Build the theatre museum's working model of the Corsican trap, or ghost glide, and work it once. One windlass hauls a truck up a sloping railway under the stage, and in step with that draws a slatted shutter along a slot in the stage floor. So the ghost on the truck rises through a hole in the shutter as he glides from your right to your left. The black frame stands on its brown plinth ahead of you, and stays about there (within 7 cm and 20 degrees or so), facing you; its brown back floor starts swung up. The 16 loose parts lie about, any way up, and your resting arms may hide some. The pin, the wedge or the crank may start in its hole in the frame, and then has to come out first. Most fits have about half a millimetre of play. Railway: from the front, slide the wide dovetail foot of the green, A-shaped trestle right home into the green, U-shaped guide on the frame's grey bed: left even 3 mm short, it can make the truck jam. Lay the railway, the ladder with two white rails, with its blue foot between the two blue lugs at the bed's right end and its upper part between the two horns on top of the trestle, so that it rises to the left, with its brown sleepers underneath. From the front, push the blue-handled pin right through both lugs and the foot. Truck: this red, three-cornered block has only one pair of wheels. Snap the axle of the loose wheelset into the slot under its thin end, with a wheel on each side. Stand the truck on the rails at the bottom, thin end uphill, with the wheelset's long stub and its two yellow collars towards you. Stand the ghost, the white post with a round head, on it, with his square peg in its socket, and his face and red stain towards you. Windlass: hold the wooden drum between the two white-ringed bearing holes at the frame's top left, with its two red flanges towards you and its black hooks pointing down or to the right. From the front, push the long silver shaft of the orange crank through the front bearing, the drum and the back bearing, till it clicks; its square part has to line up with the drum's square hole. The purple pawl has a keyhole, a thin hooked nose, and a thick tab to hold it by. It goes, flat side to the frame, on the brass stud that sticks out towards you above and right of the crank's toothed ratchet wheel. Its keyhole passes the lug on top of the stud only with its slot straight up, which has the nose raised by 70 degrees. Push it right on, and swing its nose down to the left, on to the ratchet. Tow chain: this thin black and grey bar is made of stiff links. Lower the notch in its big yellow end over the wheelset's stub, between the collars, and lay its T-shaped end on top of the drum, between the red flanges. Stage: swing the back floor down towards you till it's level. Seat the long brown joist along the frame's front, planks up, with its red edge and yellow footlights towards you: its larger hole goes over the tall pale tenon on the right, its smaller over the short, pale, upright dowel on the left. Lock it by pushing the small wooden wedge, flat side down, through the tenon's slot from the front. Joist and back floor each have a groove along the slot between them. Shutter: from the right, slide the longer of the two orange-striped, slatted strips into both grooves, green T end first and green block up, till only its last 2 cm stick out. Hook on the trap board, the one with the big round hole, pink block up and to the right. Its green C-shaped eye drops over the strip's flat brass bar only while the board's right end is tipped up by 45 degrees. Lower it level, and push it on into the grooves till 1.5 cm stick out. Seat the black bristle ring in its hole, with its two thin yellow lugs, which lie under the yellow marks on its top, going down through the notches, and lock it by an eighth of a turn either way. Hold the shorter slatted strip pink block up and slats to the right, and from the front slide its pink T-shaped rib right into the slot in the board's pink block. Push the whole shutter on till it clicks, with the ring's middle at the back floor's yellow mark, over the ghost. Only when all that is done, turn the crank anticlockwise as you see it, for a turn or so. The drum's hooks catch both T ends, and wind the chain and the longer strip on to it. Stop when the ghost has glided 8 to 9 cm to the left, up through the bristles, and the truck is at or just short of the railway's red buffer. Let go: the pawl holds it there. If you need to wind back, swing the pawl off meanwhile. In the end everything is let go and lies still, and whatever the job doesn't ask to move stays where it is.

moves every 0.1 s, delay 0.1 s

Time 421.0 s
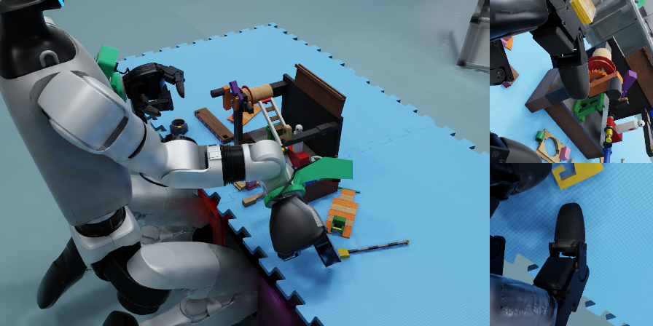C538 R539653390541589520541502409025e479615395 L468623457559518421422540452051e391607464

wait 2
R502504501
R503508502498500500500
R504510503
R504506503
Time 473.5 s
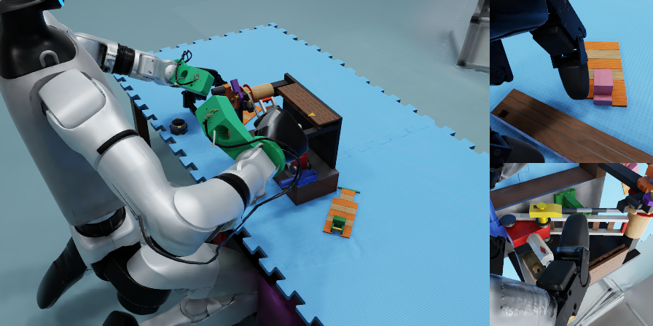C538 R504622423459564565551457574051e486599350 L487653493523590464414501449049e423603477

R497490493514502508500 L498501502
R498491492513503508500 L499501501
R499493491513504508500
R500495489514506510500
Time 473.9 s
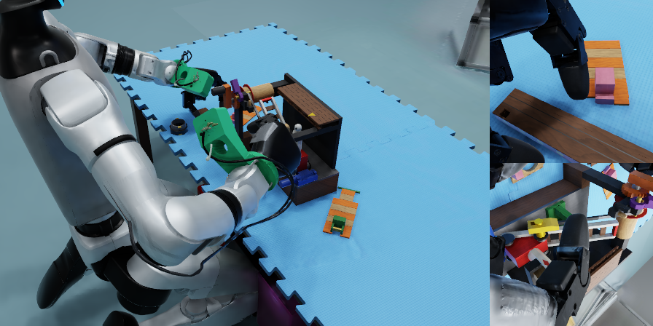C538 R502623421453552572556454569051e483601348 L487653493522591465414501449049e423603477

R500496486515507511500
R500498482516509511500
R500499480516511511500
R503497486512509507500
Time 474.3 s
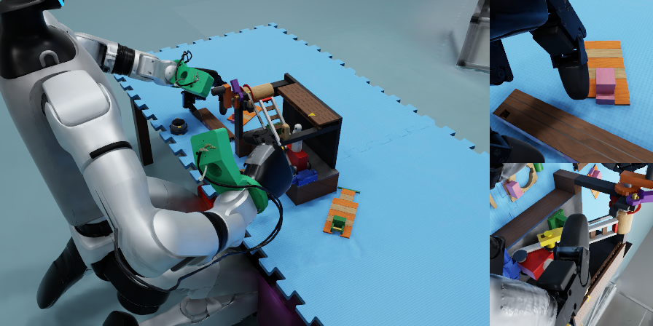C538 R498625415453531583569454556051e478605346 L487653493521591465414501449049e423603477

R504497487510509506500
R504498487509509505500
R503500487508508505500
R504498489507507503500
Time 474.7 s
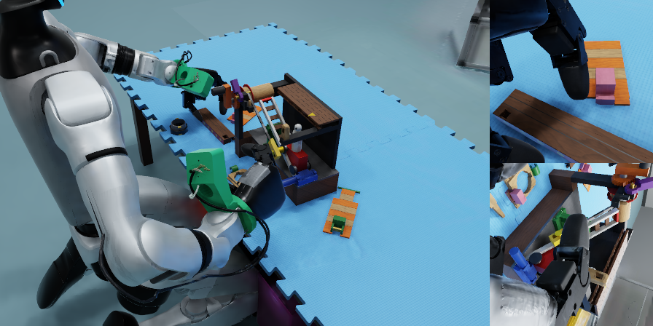C538 R497626411457519588576455547051e474607345 L487653493521591465414501449049e423603477

R504498490506507503500
R503499490505507503500
R504499492504506502500
R504499492504506502500
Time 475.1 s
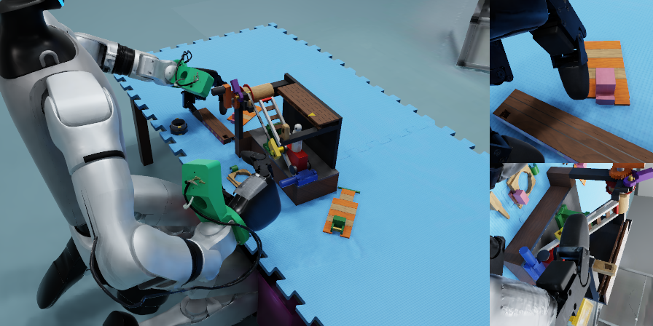C538 R497627408461514591580455541051e471608344 L487653493521591465414501449049e423603477

R503499492504506502500
R503499491504506503500
R504498494503505502500
R505497496502504501500
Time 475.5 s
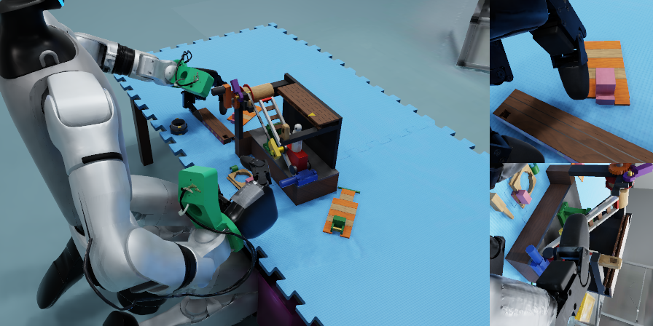C538 R496627406464510593582456536051e470609344 L487653493521591465414501449049e423603477

R504497498501503500500
R504498498
R504498498
R503498498
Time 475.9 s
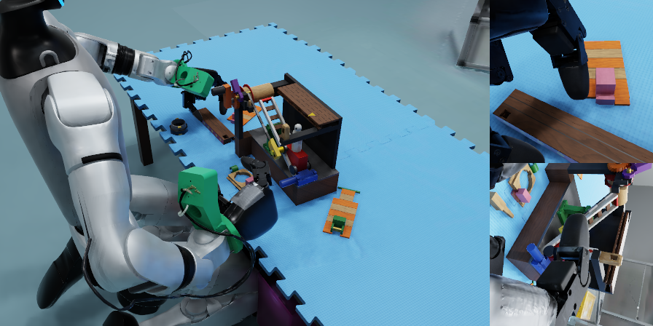C538 R497627406465509593582456536051e469609344 L487653493521591465414501449049e423603477

R503498498
R502498499
hold
hold
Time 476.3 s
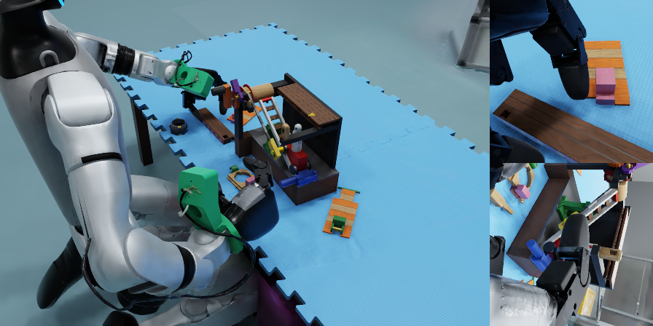C538 R497627406467509594583456534051e469609344 L487653493521591465414501449049e423603477

hold
hold
L501505499
L501508497
L502510496
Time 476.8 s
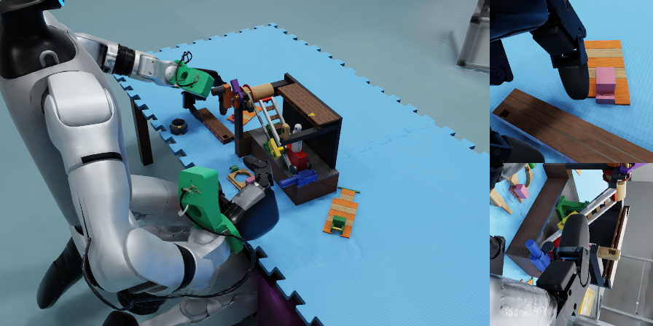C538 R497626406467509594583456534051e469609344 L487655493521591465414501449049e424604476

L501507496
L501508496
L501508496
L501509495
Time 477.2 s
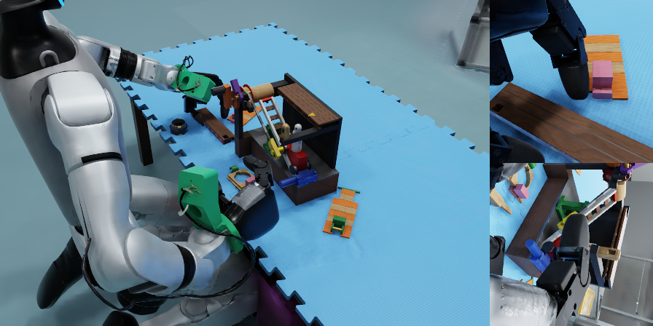C538 R497626406467509594583456534051e469609344 L487657492522591466414501449049e425605475

L501507496500501500489
L500506497500501500489
L500505497499501500491
L500504497
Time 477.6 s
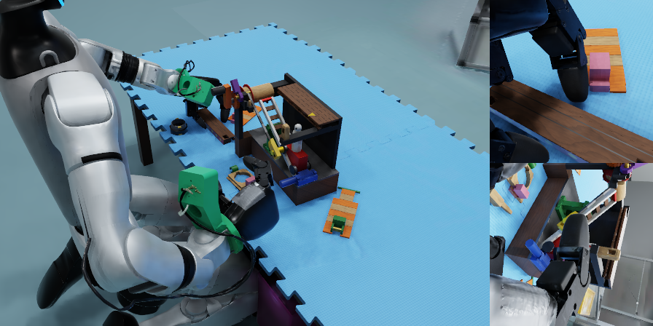C538 R497626406467509594583456534051e469609344 L488658492522591466414502449040e426606475

L500503497499500500461
L500502497500500500462
L501502497500500500472
L500502496499501500472
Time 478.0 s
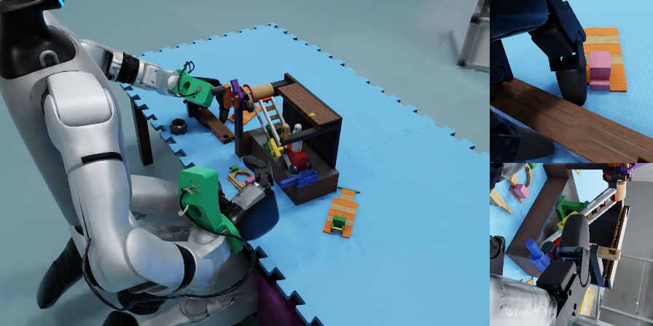C538 R497626406467509594583456534051e469609344 L488659492522591466414502449032e426606474

L500502497499501500472
L499502498
L499502499
L499502499
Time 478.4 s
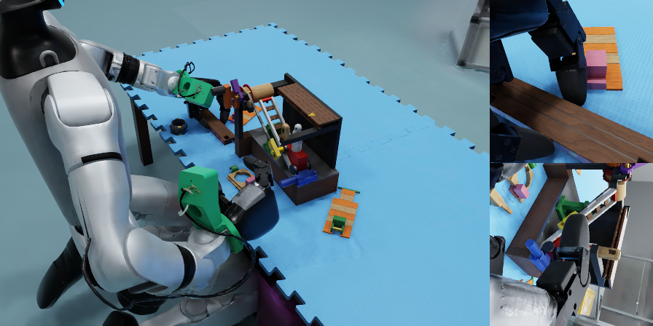C538 R497626406467509594583456534051e469609344 L488659491522591465414502449032e426606474

L499502499
hold
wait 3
L499494500
L499486500
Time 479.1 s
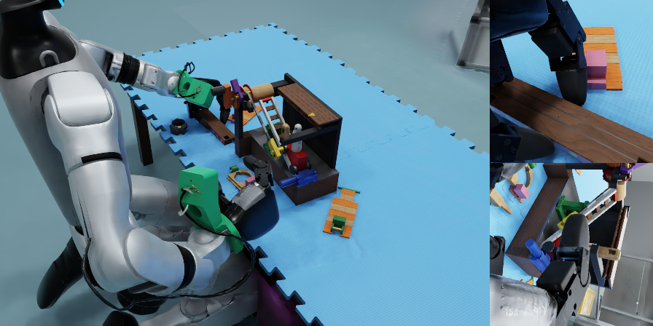C538 R497626406467509594583456534051e469609344 L488659491522591465414502449032e426606475

L507474502500498498490
L517463506500496494490
L526453510498493491490
L531446513497491489490
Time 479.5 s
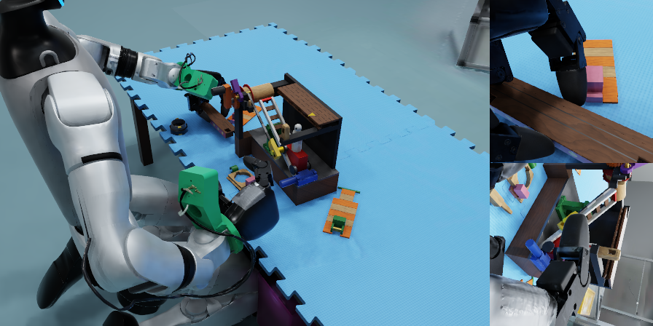C538 R497626406467509594583456534051e469609344 L490652491523591465415502448032e426604476

L533441512496490488490
L532438510495489488490
L528444504494491489490
L525450499494493491490
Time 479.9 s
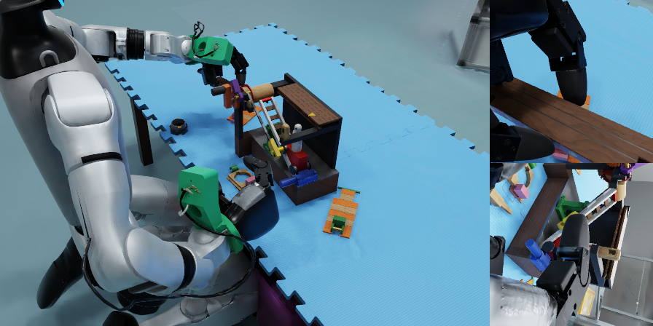C538 R497626406467509594583456534051e469609344 L502632495539585464423509437032e431599478

L521459494495496493490
L519464491495497494490
L520469482495499495490
L523471475495500496490
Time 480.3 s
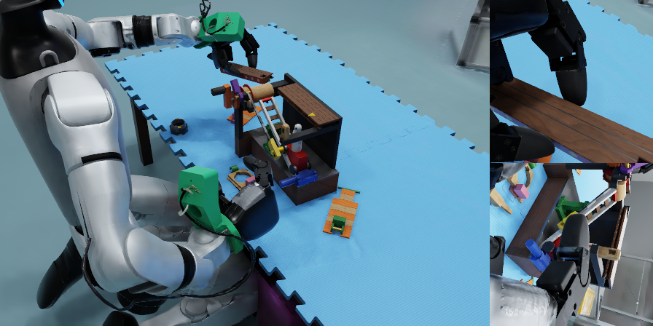C538 R497626406467509594583456534051e469609344 L508622491544581460426508433032e436596477

L517478481497501497490
L514482480498501498490
L515482475498502499490
L516482473498503499490
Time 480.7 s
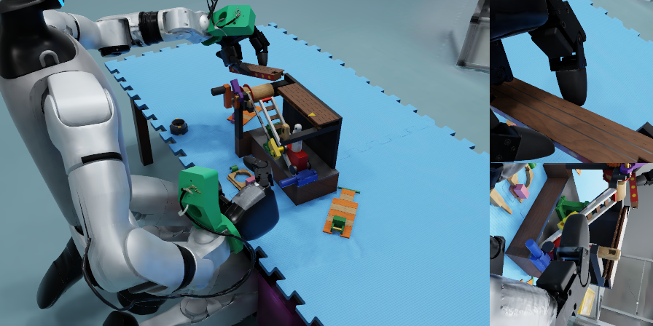C538 R497626406467509594583456534051e469609344 L513618482543578455424504435032e442594475

L514483472500503500490
L513485469501503501490
L511485473501503501490
L509486473502504501490
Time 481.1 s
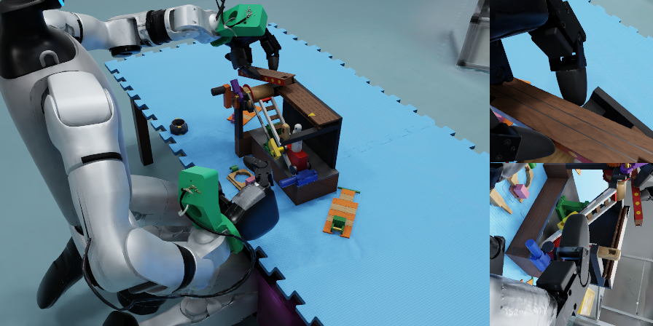C538 R497626406467509594583456534051e469609344 L517615471539579452422501438032e448593472

L508486469503504502490
L507487472502505502490
L505487474504504502490
L504488473505504503490
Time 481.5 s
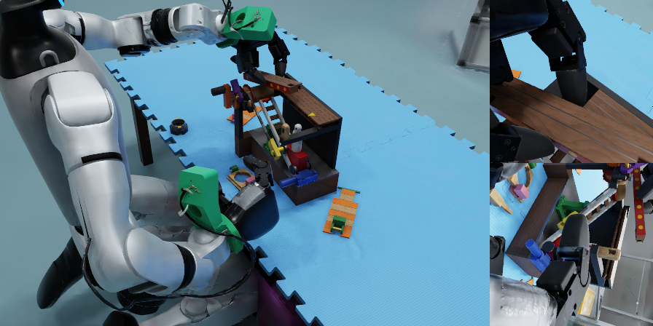C538 R497626406467509594583456534051e469609344 L519613462533581452419499441032e452591468

L503488465507506504490
L501490466507506504490
L500492477505505502490
L499493481505504502490
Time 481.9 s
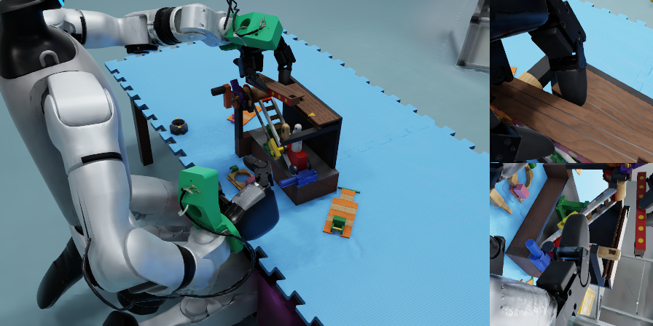C538 R497626406467509594583456534051e469609344 L519611451525586455415497447032e457588464

L499493483505504501490
L499493482506504501490
L500493486505503500490
L500493490504503500490
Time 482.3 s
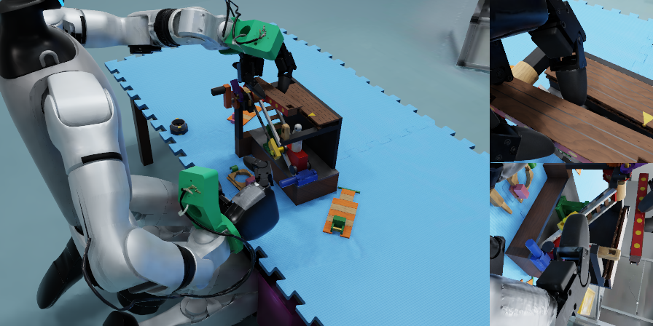C538 R497626406467509594583456534051e469609344 L518611444519589459413496451032e460586461

L500493492503502500490
L500493492503502499490
L500494491504503499490
L501493491504503499490
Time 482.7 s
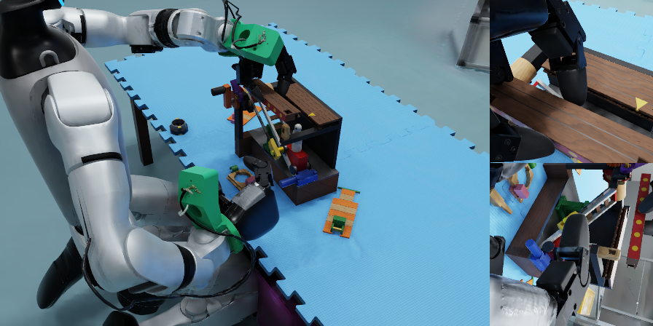C538 R497626406467509594583456534051e469609344 L517611441516590461412495453032e461585459

L501493493504502499490
L501494496
L502494499
L503493500
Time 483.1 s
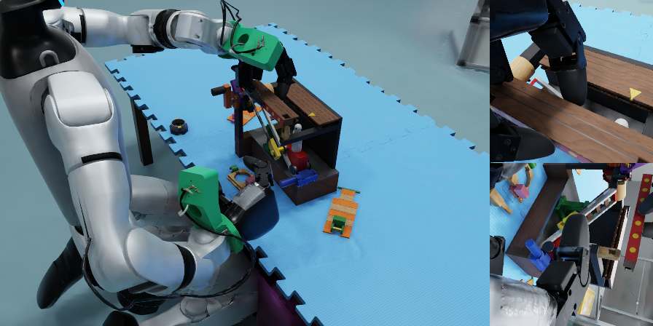C538 R497626406467509594583456534051e469609344 L517611439515592463411496455032e462585458

L503493500
L502494501
L502494501
L502495500
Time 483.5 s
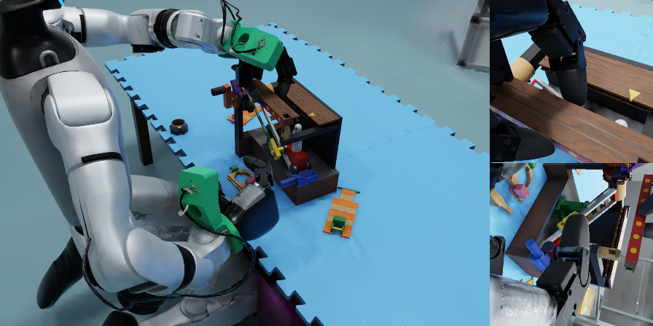C538 R497626406467509594583456534051e469609344 L517611439515592463411496455032e462584457

L502496500
L501497501
L501498501
hold
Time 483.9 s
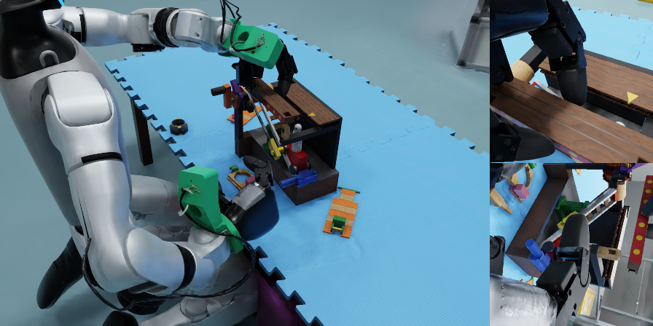C538 R497626406467509594583456534051e469609344 L517610439516592463411497455032e462582458

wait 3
Le499487505
Le498472508
L497504497498501502490e497469508
L496508495496501503490
L498504497497500502490
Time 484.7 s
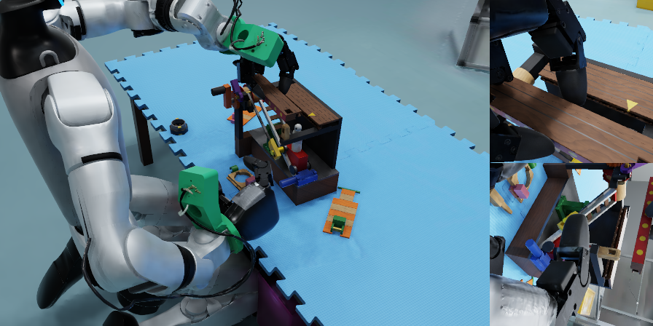C538 R497626406467509594583456534051e469609344 L517611438514592463410496457032e462577460

L502495503
L503493507501497497490
L503494505501498497490
L502496503
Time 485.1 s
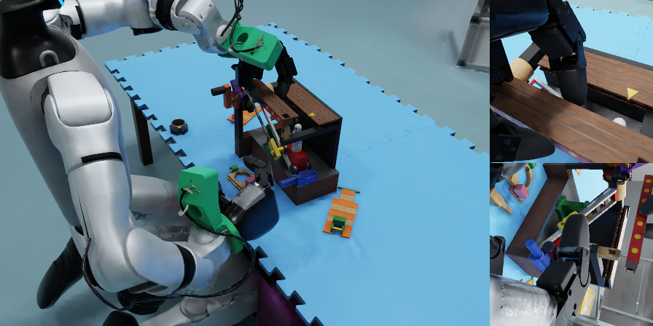C538 R497626406467509594583456534051e469609344 L517610439515592463410497455032e461576460

L501498501
hold
hold
hold
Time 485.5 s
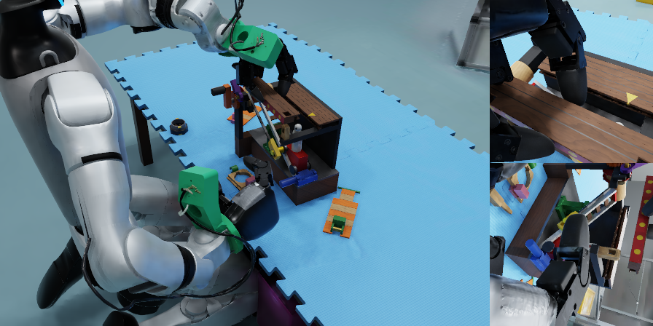C538 R497626406467509594583456534051e469609344 L517610439516592463411498455032e461575460

L500502502501500498490
L500504503501501496490
L500507501500501497490
L501507500
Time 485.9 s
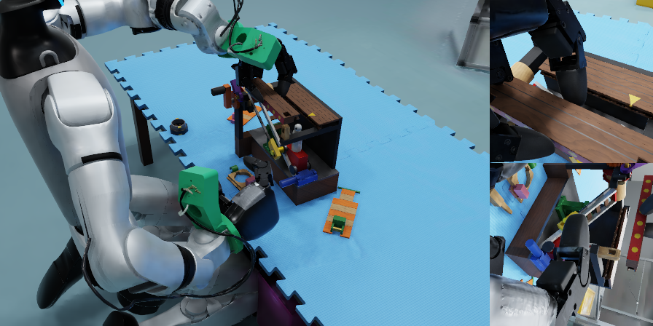C538 R497626406467509594583456534051e469609344 L517611440518591463410500456032e461576461

L501504499
L501502500
hold
hold
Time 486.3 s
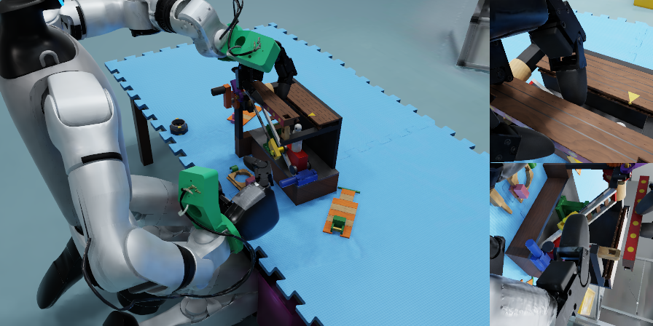C538 R497626406467509594583456534051e469609344 L517612440519591463410500456032e460578461

L500503500
L500504500
L501504500
L501505500
L501505500
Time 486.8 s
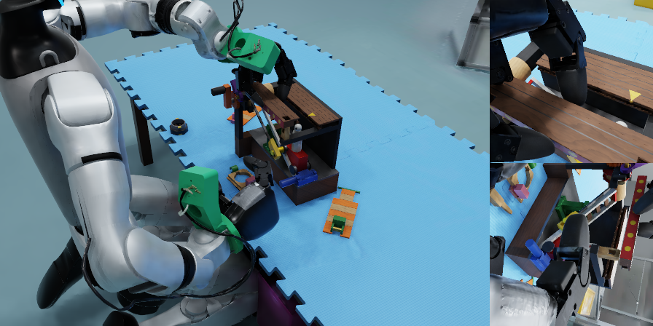C538 R497626406467509594583456534051e469609344 L518613440519591463410500456032e460578461

L500505500
L500503500
L500502499e500496500
Le500496500
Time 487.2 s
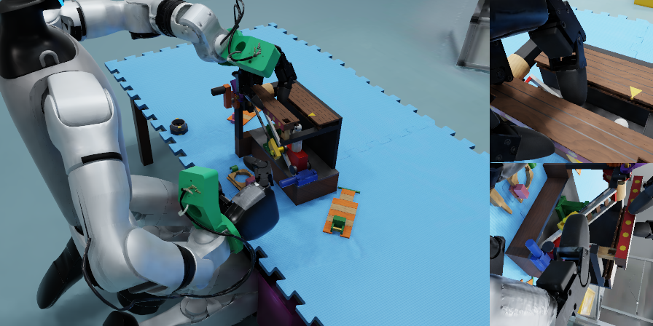C538 R497626406467509594583456534051e469609344 L518614440519591463410501456032e460579461

hold
hold
hold
hold
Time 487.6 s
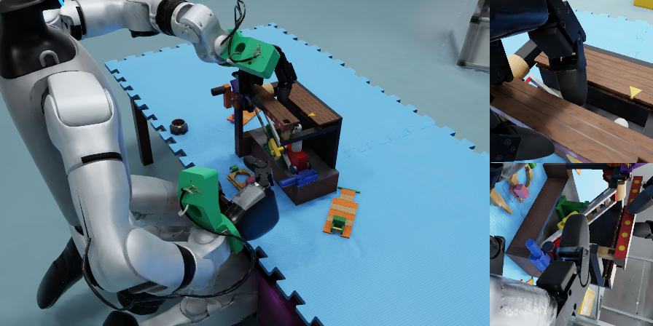C538 R497626406467509594583456534051e469609344 L518614440519591464410501456032e460578461

L500502500
L500504500499500501490
L500506500
L500507500
L500505500
hold
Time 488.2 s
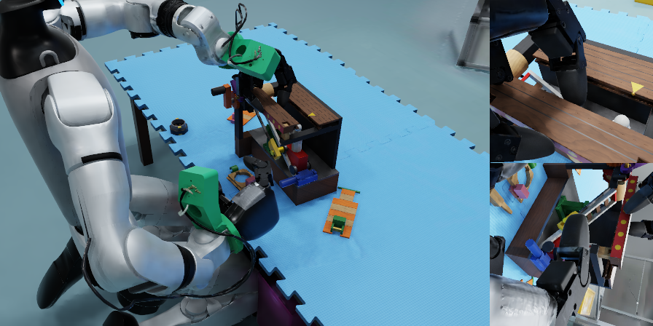C538 R497626406467509594583456534051e469609344 L518616440518591462410499456032e460579461

hold
hold
L500503500
L500505500501500501490
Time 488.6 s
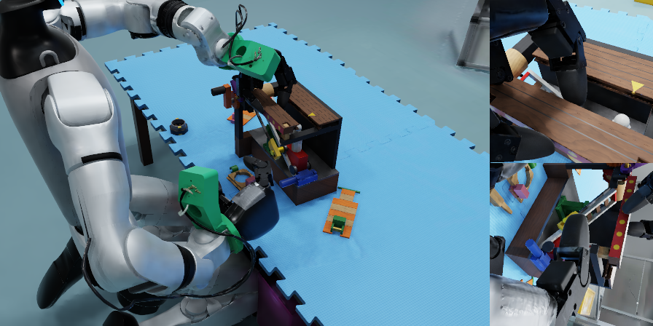C538 R497626406467509594583456534051e469609344 L518616440518591463410500456032e460579461

L500506500
L500507500
L500507500
L500507500
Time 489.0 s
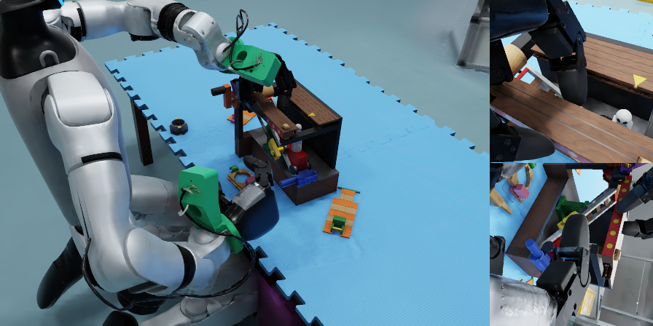C538 R497626406467509594583456534051e469609344 L518619440517591463410499456032e461580461

L500504500
hold
hold
hold
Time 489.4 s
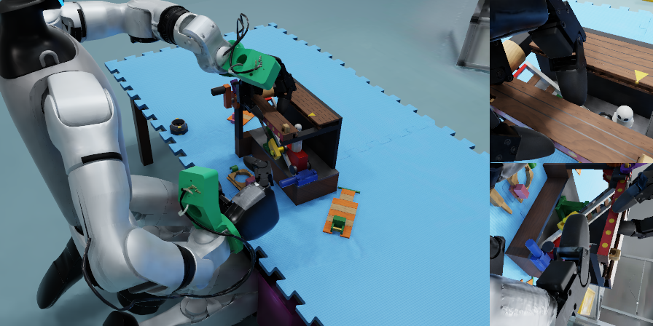C538 R497626406467509594583456534052e469609344 L518619440517591463410499456032e461581461

L500501500500500500514
L500501500500500500512
L500501500500500500510
L499500500500500500505
hold
